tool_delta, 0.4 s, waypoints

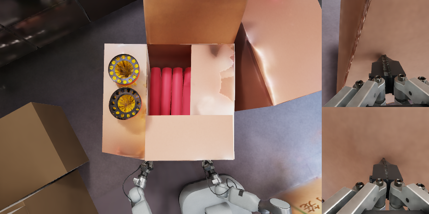R 316 1398 -236, -34 38 86, 83 -31 47, 0. L -60 1329 -237, 34 48 81, 91 -38 -16, 0. Camera 1794, 0 100 8, 100 0 0

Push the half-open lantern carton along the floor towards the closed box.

R504497500500500500500 L502497500500500500500
